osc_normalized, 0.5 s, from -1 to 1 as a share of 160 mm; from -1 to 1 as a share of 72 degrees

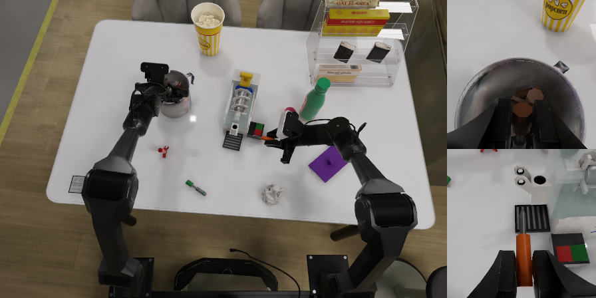R 402 -91 128, 16 75 -65, 98 -21 0, 11. L 568 242 147, 77 -7 -64, -9 -100 0, 14. Camera 13 40 978, 38 1 -92, 6 -100 1

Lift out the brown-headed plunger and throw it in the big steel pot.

[0.000, 0.000, 0.000, 0.000, 0.000, 0.000, 1.00, 0.000, 0.000, 0.006, 0.000, 0.000, 0.000, 0.25]
